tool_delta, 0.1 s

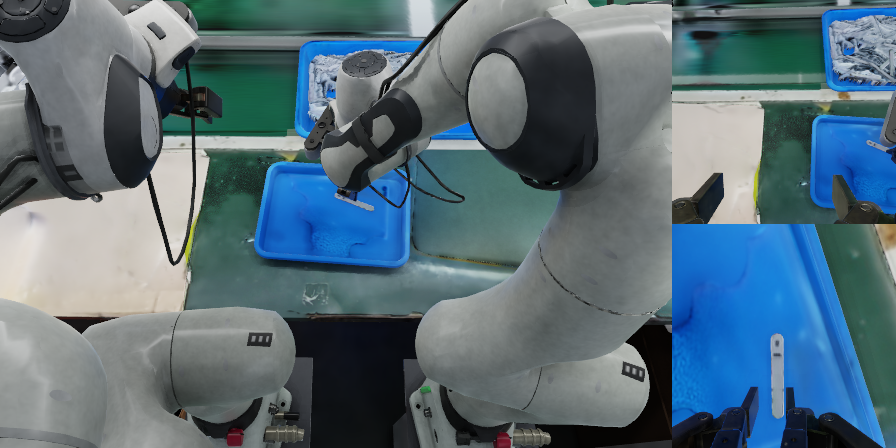R 34 865 541, -1 100 -1, 42 1 91, 26. L -236 537 467, 0 89 46, 100 1 -1, 88. Camera 923, -1 88 47, 100 1 0

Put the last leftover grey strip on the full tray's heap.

R501502521499500500501
